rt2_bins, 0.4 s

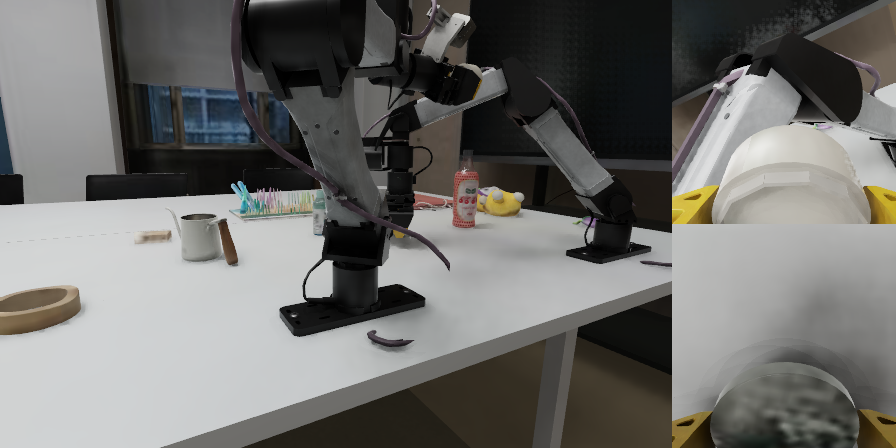R 265 45 35, 0 -1 -100, 82 -58 0, 59. L 126 18 342, 4 -100 -3, -90 -2 -43, 59. Camera -404 538 219, 88 -43 -21, -44 -90 0

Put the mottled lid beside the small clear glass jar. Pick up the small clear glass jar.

0 128 128 118 128 128 128 123 128 128 128 128 129 129 123
